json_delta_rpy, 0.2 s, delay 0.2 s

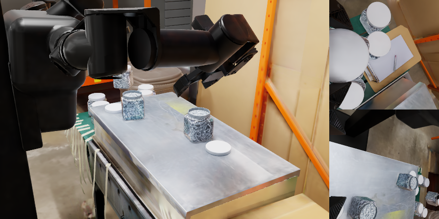R 293 -323 446, -11 68 -72, 99 17 0, 103. L 453 562 256, 37 -21 -90, -51 -86 -1, 90. Camera -245 -1157 813, 44 81 -39, 88 -48 0

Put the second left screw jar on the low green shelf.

{"left": {"position": {"x": -1.0, "y": 16.8, "z": -23.5}, "rotation": {"roll": 0.4, "pitch": 0.0, "yaw": 2.6}, "grip": 0.70}}
